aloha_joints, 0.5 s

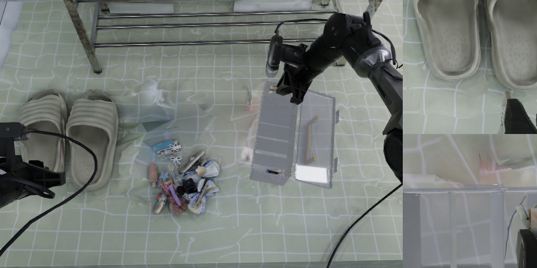R joints 10 129 -111 20 67 -74, 475 -141 73, 12 30 -95, 98 -20 6, 7. L joints 21 55 -39 -16 48 24, 237 336 168, 51 0 -86, 2 -100 1, 20. Camera 9 49 761, 45 0 -89, -1 -100 0
[0.360, 0.969, -0.682, -0.280, 0.846, 0.412, 0.20, 0.173, 2.255, -1.944, 0.343, 1.175, -1.283, 0.07]

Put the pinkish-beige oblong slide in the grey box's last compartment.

[0.360, 0.969, -0.682, -0.280, 0.846, 0.412, 0.19, 0.175, 2.301, -1.954, 0.335, 1.179, -1.279, 0.20]
